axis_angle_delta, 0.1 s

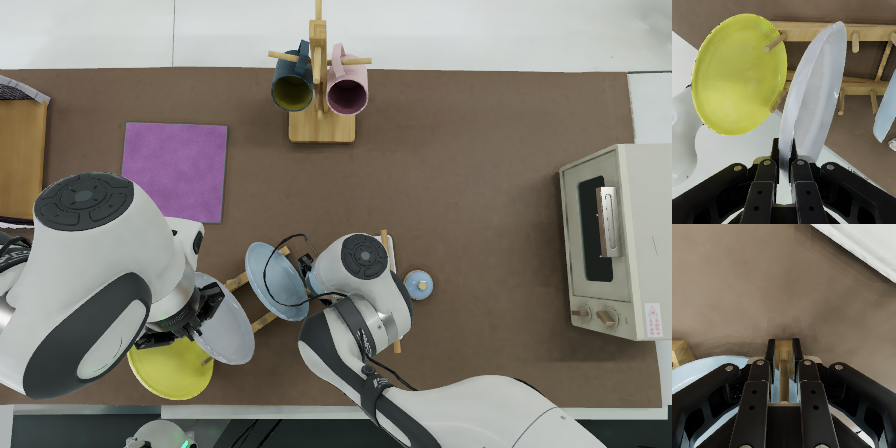R 401 27 22, -18 25 -95, -83 -56 1, 18. L 349 200 275, -45 6 -89, 51 -80 -32, 10. Camera 450 -19 875, 11 -1 -99, 0 -100 1

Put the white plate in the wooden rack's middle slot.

right position: 0.2 -0.1 -0.2; rotation: 0.50 -0.79 0.35 0.2; gripper: 0.0
left position: -0.2 0.2 -3.5; rotation: -0.40 -0.91 -0.14 0.9; gripper: 0.0
